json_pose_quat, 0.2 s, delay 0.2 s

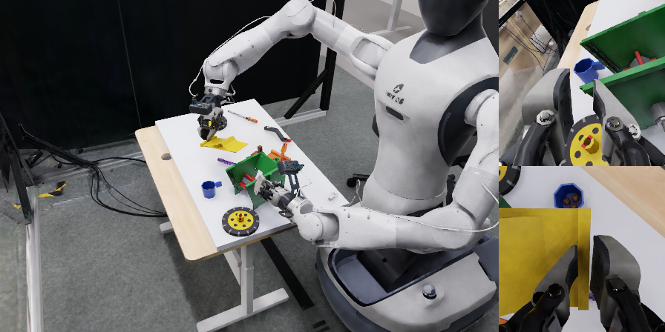R 550 -382 186, 42 46 -78, 65 -75 -9, 9. L 472 -119 170, 26 -97 -2, -89 -23 -41, 15. Camera 880 695 971, -32 -71 -63, -91 41 0
{"right": {"position": [0.550, -0.382, 0.186], "rotation": [0.156, -0.889, -0.316, -0.292], "gripper": 0.009}, "left": {"position": [0.472, -0.119, 0.170], "rotation": [0.302, 0.464, -0.543, 0.632], "gripper": 0.015}}

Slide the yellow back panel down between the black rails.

{"right": {"position": [0.555, -0.333, 0.213], "rotation": [0.181, -0.806, -0.421, -0.374], "gripper": 0.000}, "left": {"gripper": 0.014}}
